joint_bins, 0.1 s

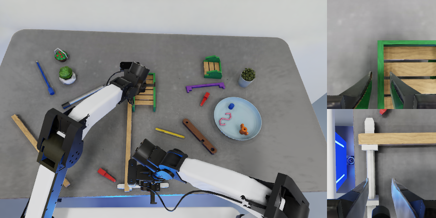R joints 59 93 61 -42 -6 -31, 167 -2 62, 1 29 -96, 100 0 2, 27. L joints -30 133 109 -27 -20 -25, 545 56 61, 66 1 -75, 3 -100 1, 23. Camera 3 -1 842, 48 -7 -88, -1 -100 8

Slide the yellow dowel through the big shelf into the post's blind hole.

121 123 123 131 124 123 74 128 128 128 128 128 128 71
